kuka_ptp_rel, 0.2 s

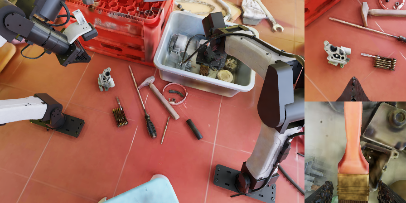R joints 32 117 89 -44 8 28, 401 -128 75, 34 4 -94, 5 -100 -2, 49. L joints -18 55 64 -75 17 16, 174 244 229, 29 -39 -87, -63 -76 14, 0. Camera -113 -59 728, 39 12 -91, 31 -95 1

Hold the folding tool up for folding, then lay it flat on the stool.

R: PTP_REL {A1 0.20, A2 -0.79, A3 1.95, A4 -2.99, A5 0.21, A6 0.15}
R: GRIP(49.5)
